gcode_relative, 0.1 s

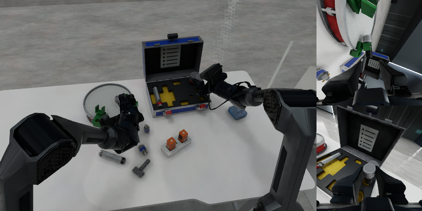R 540 -235 113, 84 42 -36, 50 -84 19, 32. L 424 47 121, 94 -7 -35, 35 30 89, 47. Camera -107 13 723, 65 -8 -76, -10 -99 2

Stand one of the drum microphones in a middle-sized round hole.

T1 G91 G1 X-0.5 Y0.9 Z-1.5 A0.0 B0.0 C0.0 S0.0
T2 G91 G1 X0.0 Y0.0 Z0.0 A0.0 B0.0 C0.0 S47.7
